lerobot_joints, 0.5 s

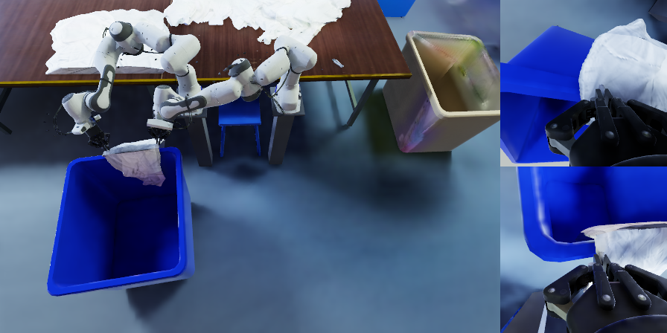R joints -45 -87 121 -55 102 123 67, -313 490 -20, -45 27 -85, 6 96 27, 10. L joints -126 -85 -113 -106 -66 125 -59, -336 794 -38, -34 -24 -91, 43 -90 8, 10. Camera -1212 12 1350, 46 -4 -88, -4 -100 2
{"right_j1.pos": -44.8, "right_j2.pos": -87.0, "right_j3.pos": 121.4, "right_j4.pos": -55.0, "right_j5.pos": 102.2, "right_j6.pos": 123.2, "right_j7.pos": 67.2, "right_grip.pos": 11, "left_j1.pos": -126.4, "left_j2.pos": -85.1, "left_j3.pos": -112.8, "left_j4.pos": -106.0, "left_j5.pos": -66.5, "left_j6.pos": 124.8, "left_j7.pos": -59.1, "left_grip.pos": 11}

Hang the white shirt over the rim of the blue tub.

{"right_j1.pos": -45.5, "right_j2.pos": -87.9, "right_j3.pos": 120.9, "right_j4.pos": -53.5, "right_j5.pos": 101.1, "right_j6.pos": 122.7, "right_j7.pos": 66.2, "right_grip.pos": 0, "left_j1.pos": -125.4, "left_j2.pos": -84.1, "left_j3.pos": -113.0, "left_j4.pos": -106.2, "left_j5.pos": -66.6, "left_j6.pos": 125.4, "left_j7.pos": -58.5, "left_grip.pos": 0}
